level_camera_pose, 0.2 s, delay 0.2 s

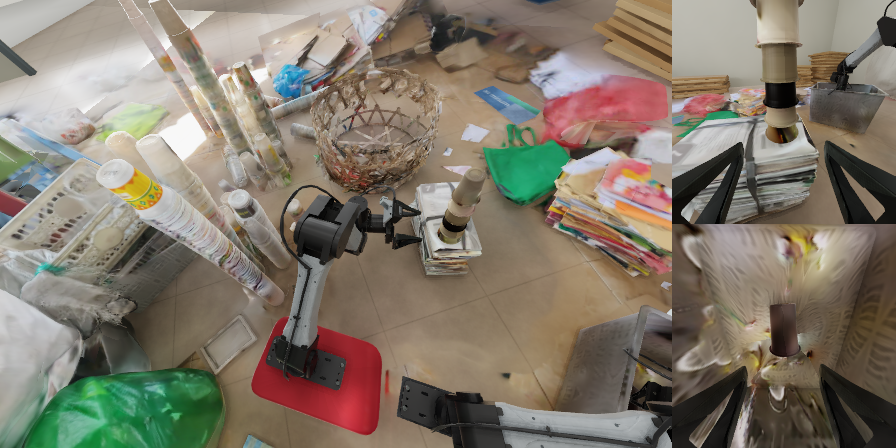R 651 828 -94, -1 100 0, 81 0 -58, 77. L 146 661 356, 99 1 -13, -13 -1 -99, 87. Camera 948, -12 86 50, 99 14 0
R663707227499600500581500442077 L537665339599501487487499401087

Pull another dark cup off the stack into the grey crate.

R662691227499600500581501442078 L537665339599501487487499401088
